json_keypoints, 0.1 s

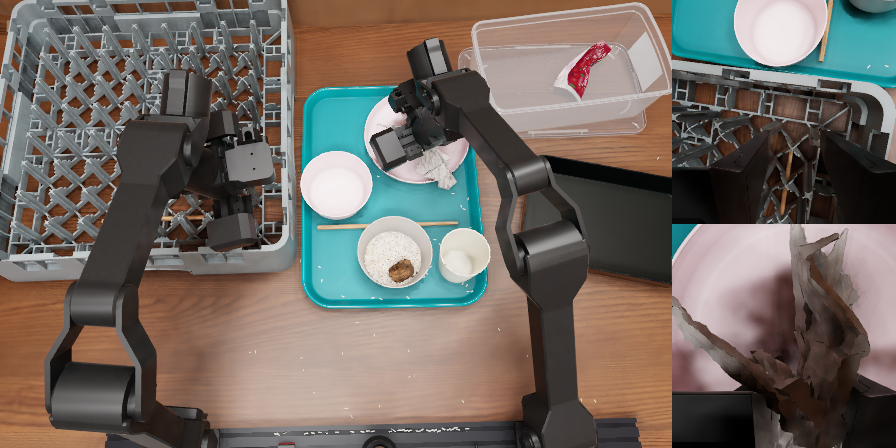R 495 -109 23, 22 10 -97, 41 -91 0, 20. L 360 165 155, 19 -30 -93, -98 -16 -15, 34. Camera 35 31 911, 34 1 -94, -2 -100 -2
{"right": {"points": [469.3, -120.9, 139.4, 487.1, -90.7, 22.9, 503.3, -127.0, 22.8]}, "left": {"points": [337.5, 201.2, 266.7, 334.0, 160.7, 150.6, 386.8, 169.3, 158.6]}}

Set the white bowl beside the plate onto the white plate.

{"right": {"points": [468.9, -120.9, 139.1, 490.8, -99.8, 22.6, 499.0, -118.1, 22.5]}, "left": {"points": [323.7, 146.8, 249.8, 330.4, 95.2, 138.4, 381.7, 108.5, 148.4]}}
